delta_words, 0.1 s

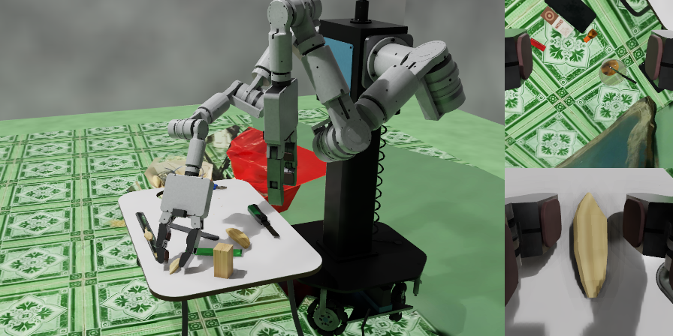R -249 896 1582, -18 83 -52, -93 2 36, 57. L 79 558 1358, 3 100 5, 37 -6 93, 102. Camera 921, 0 34 94, 100 0 0

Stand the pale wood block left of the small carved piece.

R right 2 away 1 tipright 1 close 3 L right 0
